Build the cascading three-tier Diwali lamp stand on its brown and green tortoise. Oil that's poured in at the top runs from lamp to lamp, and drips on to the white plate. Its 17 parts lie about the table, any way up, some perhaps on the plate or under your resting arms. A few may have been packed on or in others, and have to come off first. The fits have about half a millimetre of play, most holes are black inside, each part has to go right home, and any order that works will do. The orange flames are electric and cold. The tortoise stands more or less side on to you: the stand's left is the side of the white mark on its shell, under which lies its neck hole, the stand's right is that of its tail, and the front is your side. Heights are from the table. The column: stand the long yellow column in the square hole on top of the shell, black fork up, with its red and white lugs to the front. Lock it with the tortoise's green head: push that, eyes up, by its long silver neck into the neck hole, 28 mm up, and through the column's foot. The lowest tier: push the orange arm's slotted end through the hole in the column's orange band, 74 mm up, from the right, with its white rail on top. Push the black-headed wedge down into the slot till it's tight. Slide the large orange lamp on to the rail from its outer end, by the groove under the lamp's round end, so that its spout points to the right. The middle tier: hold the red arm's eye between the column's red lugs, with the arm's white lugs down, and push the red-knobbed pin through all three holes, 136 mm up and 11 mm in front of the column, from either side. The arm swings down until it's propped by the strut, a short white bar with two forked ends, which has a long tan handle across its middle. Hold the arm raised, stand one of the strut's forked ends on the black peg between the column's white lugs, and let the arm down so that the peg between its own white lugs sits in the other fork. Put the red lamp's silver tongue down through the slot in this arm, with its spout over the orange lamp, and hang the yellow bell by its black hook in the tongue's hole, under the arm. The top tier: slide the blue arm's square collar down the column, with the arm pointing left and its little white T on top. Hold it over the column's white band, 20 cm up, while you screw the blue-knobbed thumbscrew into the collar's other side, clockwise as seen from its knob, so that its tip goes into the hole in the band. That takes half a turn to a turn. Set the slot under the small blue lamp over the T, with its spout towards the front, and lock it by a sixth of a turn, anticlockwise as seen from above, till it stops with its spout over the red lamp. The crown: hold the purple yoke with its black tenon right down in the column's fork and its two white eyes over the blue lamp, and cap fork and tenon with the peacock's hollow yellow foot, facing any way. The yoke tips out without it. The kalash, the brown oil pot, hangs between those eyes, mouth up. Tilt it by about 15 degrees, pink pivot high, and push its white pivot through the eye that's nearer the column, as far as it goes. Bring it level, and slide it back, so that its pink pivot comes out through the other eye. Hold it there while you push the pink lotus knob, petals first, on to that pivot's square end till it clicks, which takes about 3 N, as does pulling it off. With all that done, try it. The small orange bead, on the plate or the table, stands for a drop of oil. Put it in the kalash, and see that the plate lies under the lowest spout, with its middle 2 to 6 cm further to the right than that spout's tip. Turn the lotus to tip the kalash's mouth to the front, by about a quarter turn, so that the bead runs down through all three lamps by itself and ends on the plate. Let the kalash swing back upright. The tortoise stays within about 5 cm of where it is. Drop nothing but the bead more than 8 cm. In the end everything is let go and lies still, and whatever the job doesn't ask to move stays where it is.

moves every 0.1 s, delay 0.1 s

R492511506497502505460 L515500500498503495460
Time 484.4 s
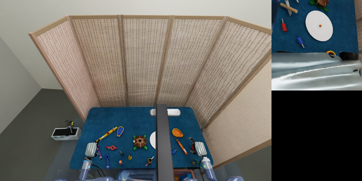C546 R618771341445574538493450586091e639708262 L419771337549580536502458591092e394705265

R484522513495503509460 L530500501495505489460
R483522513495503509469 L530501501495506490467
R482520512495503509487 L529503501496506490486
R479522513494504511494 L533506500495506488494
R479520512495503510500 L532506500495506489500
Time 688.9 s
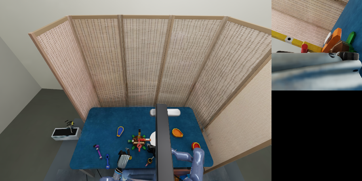C546 R527803357431489571517593531021e609733308 L472780330497558581555433550052e421755263

L475506496493491483500
L475507496493491483500
L475508495493490484500
L476508494493490484500
L476509493493490484500
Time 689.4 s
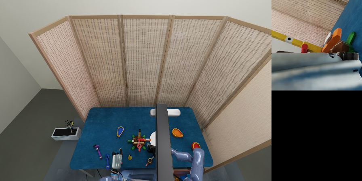C546 R527803357431489571517593531021e609733308 L459784328504569573521428566052e423755255

L477511493493491484500
L477512492493491484500e502495480
L477512492493490484500e501494479
L477513491492490484500
L478514491492491484500
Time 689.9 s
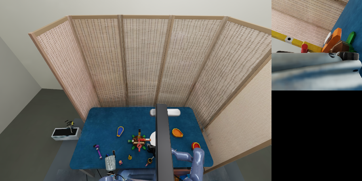C546 R527803357431489571517593531021e609733308 L448789324515574566489435576052e424753247

L479515490493491484500
L480516489493491484500
L481516488492491484500
L482516488492491485500
L483516487492491484500
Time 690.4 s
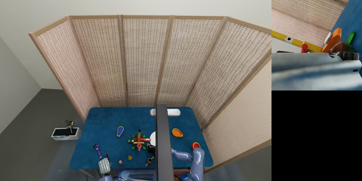C546 R527803357431489571517593531021e609733308 L439797318527576559460453579052e422750242

L484516487493491484500
L485516486493491484500
L486516486492491484500
L487516485492491484500
L488516486493491484500
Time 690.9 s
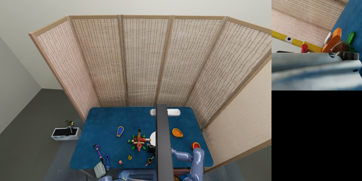C546 R527803357431489571517593531022e609733308 L432805312540573555438478575052e419745238

L493510491495495491500
L495508492496496492500
L495508492496495491500
L494510491496495491500
L496506494497496493500
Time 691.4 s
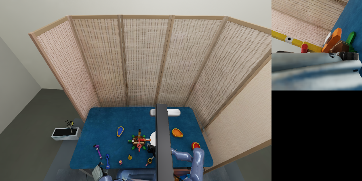C546 R527803357431489571517593531022e609733308 L429810307548569554428496569052e417741236

L498506497497497496500
L500506499499498497500
L501507500499498496500
L501507500498498496500
L501506501499498496500
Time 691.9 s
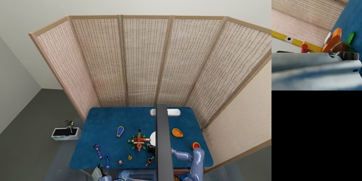C546 R527803357431489571517593531022e609733308 L428814305551567554425504566052e416741235

L502505502499499497500
L501503501
hold
hold
hold
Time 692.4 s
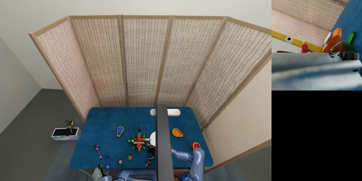C546 R527803357431489571517593531022e609733308 L429815305552566554424508564052e416741236

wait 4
L504504504500500500505
L508509508500500500505
L510512510
L509512509
L508509507
L507507506
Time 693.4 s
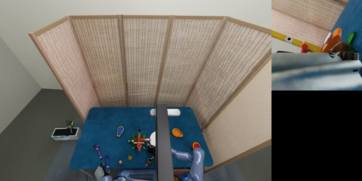C546 R527803357431489571517593531022e609733308 L432819309552566554424508565054e419746238

L503505504500500500485
L500504503500500500485
L498503502500500500485
L499503502500500500493
L500502501
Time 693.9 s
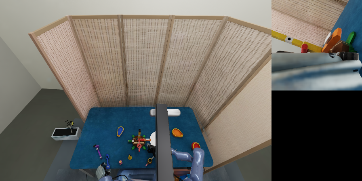C546 R527803357431489571517593531022e609733308 L433821311553566554424508565040e420748240

hold
L500500500500500500465
L500500500500500500465
L500500500500500500469
L500500500500500500469
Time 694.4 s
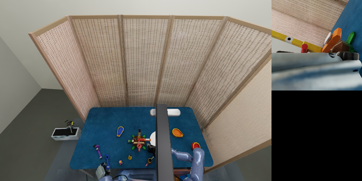C546 R527803357431489571517593531022e609733308 L433822311553566554424508565036e420747240

L500500500500500500469
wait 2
L500495500
L500490500
L499482500
L499477499
L498485498
L498495498
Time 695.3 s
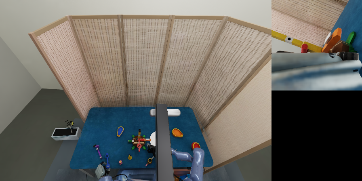C546 R527803357431489571517593531022e609733308 L433815311553566554424508565036e418745239

hold
hold
hold
R506496498498505506518
R511492496495510513518
R515490496495512515513
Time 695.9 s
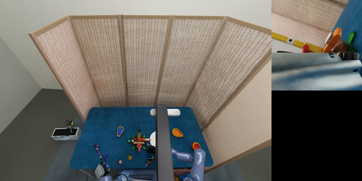C546 R529802356434487574513595529032e612734305 L433814311553566554424508565036e418744238

R515490497495512515506
R515491497495512515505
R515492497495512515500
R515494495495512515500
R515495496494512515500
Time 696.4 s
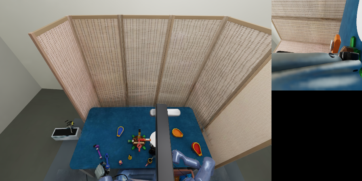C546 R536797354456480588492598519039e622737292 L433814311553566554424508565036e418744238

R515495496494512515500
R515495496495513515500
R515497495495513515500
R514497496495512515500
R514497496495512515500
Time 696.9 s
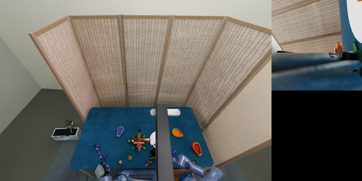C546 R543795352481480596470595514039e628740278 L433814311553566554424508565036e418744238

R515498496495512515500
R515500495494512515500
R515500496494512515500
R515501495495512515500
R515501495495513515500
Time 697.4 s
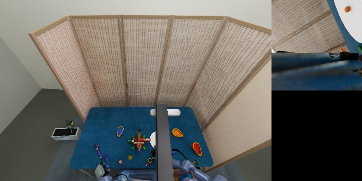C546 R549794350504487599451586513039e631741268 L433814311553566554424508565036e418744238

R515502495494513515500
R515502496494512515500
R516503496494512514500
R515502497495512514500
R514502496495512515500
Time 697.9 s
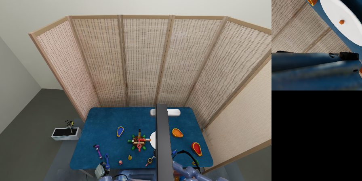C546 R557796347529503596432571518039e633737264 L433814311553566554424508565036e418744238

R515502496496512515500
R514502496496512514500
R514502496496511514500
R514503496495512514500
R514503496496511513500
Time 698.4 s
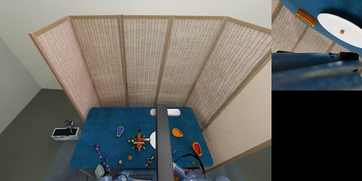C546 R564797345544521587420554527039e634735265 L433814311553566554424508565036e418744238

R514505496495512515500
R515505496496512514500
R515505496495512514500
R515506495495512514500
R515506496495512514500
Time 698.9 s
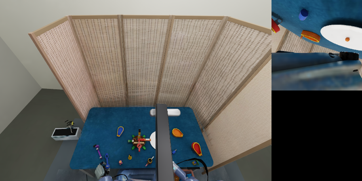C546 R572800343554543572416534542039e633738260 L433814311553566554424508565036e418744238

R514507495495512514500
R515508496495512514500
R515510495495512514500
R515510496496512514500
R515510495495512514500
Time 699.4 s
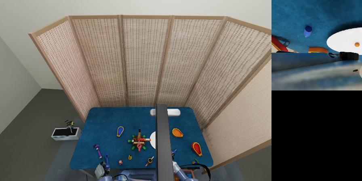C546 R579804341553564556420517557039e631741255 L433814311553566554424508565036e418744238

R515511496495512514500
R515512496495512514500
R515513496495512513500e494507488
R514512497496511512500e494506489
R510509497497508509500
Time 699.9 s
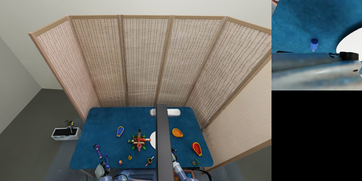C546 R585810339545581539431504572039e629744251 L433814311553566554424508565036e418744238

R508507499498505505500
R506507501499503503500
R506507501499502502500
R504506501499502502500
R504506502500502502500
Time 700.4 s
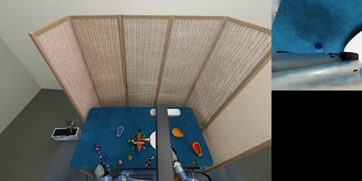C546 R589814338540585533436501577039e628745249 L433814311553566554424508565036e418744238

R504506502500502503500
R503504501
hold
hold
hold
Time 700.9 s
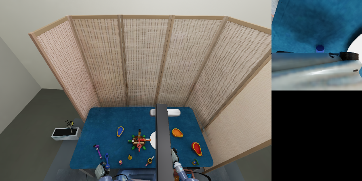C546 R590816338539587531438499578039e627746250 L433814311553566554424508565036e418744238

hold
R502506503
R504513504
R505516505
R504515505
R503511505
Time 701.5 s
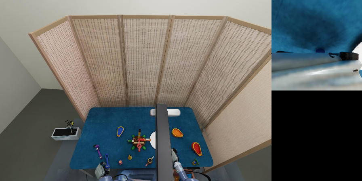C546 R592821340538587531438499578039e626748252 L433814311553566554424508565036e418744238

R503508503
R502504504500500500486
R501503505500500500486
R500502505500500500486
R501502504500500500493
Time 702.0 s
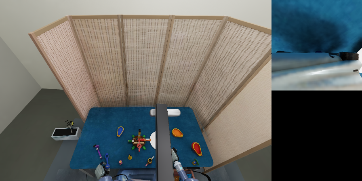C546 R593824342538587532438499578029e625750255 L433814311553566554424508565036e418744238

R501501502
hold
R500500500499500500479
R500500500499500500479
R501500500500500499484
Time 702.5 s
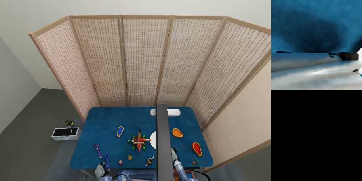C546 R593824343538587531438499578020e625751256 L433814311553566554424508565036e418744238

R501500500500500499484
R500500500500500500484
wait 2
R500495500
R500490500
R501483500
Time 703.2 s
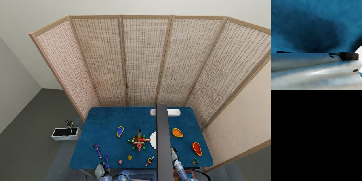C546 R593823343538587532437499578020e625750255 L433814311553566554424508565036e418744238

R502479499
R502487499
R502498499e500499493
R500502499e498502494
hold
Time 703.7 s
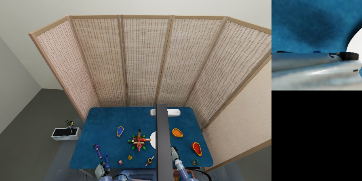C546 R593817343538587531437499578020e628746253 L433814311553566554424508565036e417744238

hold
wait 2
L495489512500508500490
L489477524500515501490
L487471531500519502490
L491473531499520502490
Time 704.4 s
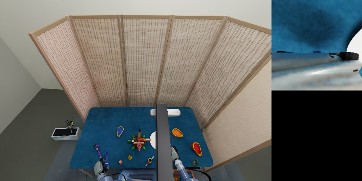C546 R593817343538587531438500578020e627746252 L430808317559566546433508574036e409736243

L496475532499520501490
L499476533499520501490
L503476534499520502490
L505476536499520502490
L509475537499520501490
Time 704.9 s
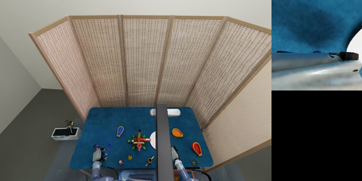C546 R593817343538587531437500578020e627746252 L430796333570568523462508592036e396714259

L510474537499520502490
L511471538500520503490
L512469538500520503490
L514465536500520503490
L516463534499520503490
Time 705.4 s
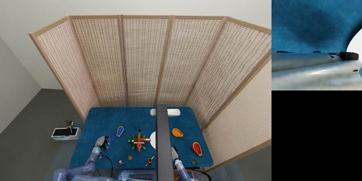C546 R593817343538587531437500578020e627746252 L436782352573568498494509599036e396695275

L518461531500520503490
L519461528500521504490e510477515
L520462523500521505490
L521461520501522507490
L526461516503523507490
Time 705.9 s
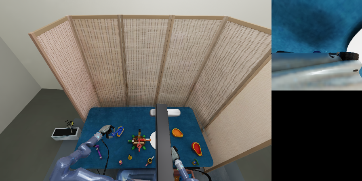C546 R593817343538587531437500578020e627746252 L446762366569567473526512596036e402680285

L529463511502522505490
L533466507501521503490
L535468505501521503490
L535475502501519502490
L534481501501518502490
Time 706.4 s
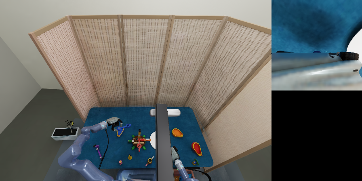C546 R593817343538587531437500578020e627746252 L461744370553570452557513581036e415669298

L529487500500514501490
L528490499500512501490
L525493498499510501490
L523494499500509501490
L519496500500507500490
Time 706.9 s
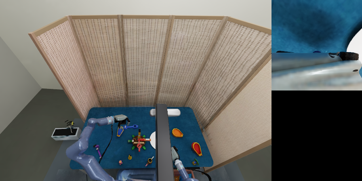C546 R593817343538587531437500578020e627746252 L475738370540571441573514567036e422669305

L516496499500505500490
L511497499500504500490
L508500500500503500490
L507503501500503500490
L507504500
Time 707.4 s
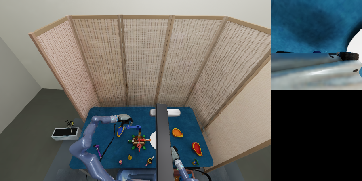C546 R593817343538587531437500578020e627746252 L481737370535571438578514561036e424670308

L507503500500502500490
L507503500500502500490
L508502500500503500490
L505501500
L503500500
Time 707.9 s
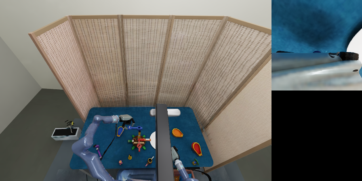C546 R593817343538587531437500578020e627746252 L484739370532571437580515558036e426671310

hold
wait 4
L501502499
L501504498501499499490
L501505497
L499505498501499499490
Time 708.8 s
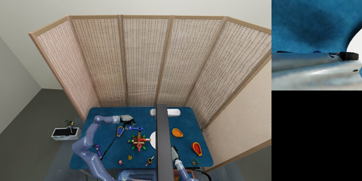C546 R593817343538587531437500578020e627746252 L485740369532571437581514557036e425672310

L499504499
L499504499
L500504500
L500504500
L500504500
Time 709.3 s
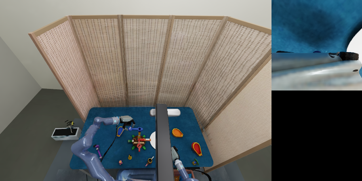C546 R593817343538587531437500578020e627746252 L484742369533572438580513558036e424672310

L499504500
L499506500
L499508500
L498509499
L500500500500500500490
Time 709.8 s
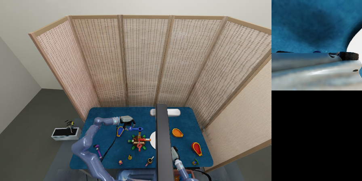C546 R593817343538587531437500578020e627746252 L485743369534571439580512558036e424673310

L500500500
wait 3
L498500499
L497500499500500502490
L497503499
L498506499
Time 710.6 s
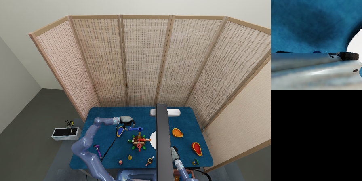C546 R593817343538587531437500578020e627746252 L485743369533572439580512558036e424673310

L499507499
L498509498
L500500500500500500490
L500500500
hold
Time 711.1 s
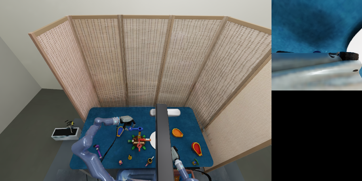C546 R593817343538587531437500578020e627746252 L485743369534572439580512558036e424674310

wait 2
L500499499500500501490
L499498499501500503490
L499497498501500503490
L499497499500500503490
L499497499500500503490
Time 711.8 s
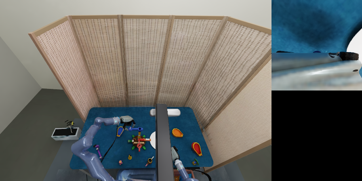C546 R593817343538587531437500578020e627746252 L485743369531573439580514558036e425672310

L499497499501500504490
L499498500
L500499500
hold
hold
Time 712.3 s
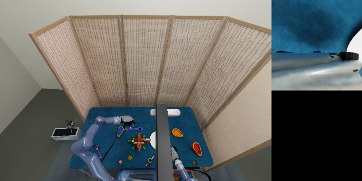C546 R593817343538587531437500578020e627746252 L485742369528575440580517558036e426670309

L500501500
L500502500
L500504500
L500506500
L499508499
L498510499
L498511499
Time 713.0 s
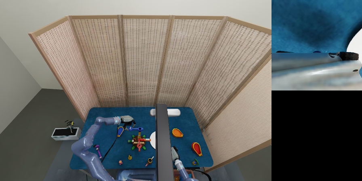C546 R593817343538587531437500578021e627746252 L485743369529575440579516559036e426670309

L500500500500500500490
L500500500
hold
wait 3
L500499500501500501490
L500499500502500501490
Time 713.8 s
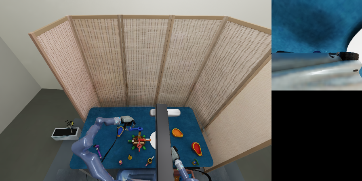C546 R593817343538587531437500578021e627746252 L485744369529575440579516559036e426671310

L500498499503500501490
L501498499503500501490
L499498500503499502490
L499498500503499502490
L500498500503500502490
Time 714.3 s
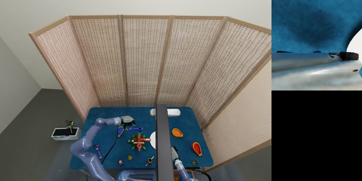C546 R593817343538587531437500578021e627746252 L485743369527578444579515559036e425669308

L500498499503500502490
L500498499503500502490
L500497499503500502490
L500498500503500502490
L500498500503500502490
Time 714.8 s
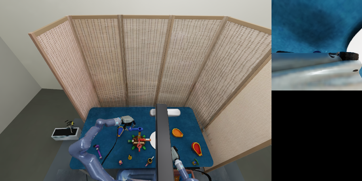C546 R593817343538587531437500578021e627746252 L485743369525581447579515560036e425667306

L500498499503500502490
L500498499503500502490
L500497499503500502490
L500498500503500502490
hold
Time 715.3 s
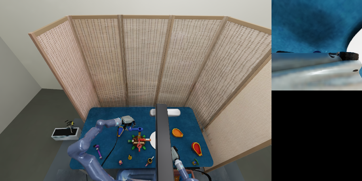C546 R593817343538587531437500578021e627746252 L485742368522584451578515561036e424665304

hold
hold
hold
hold
L500501500
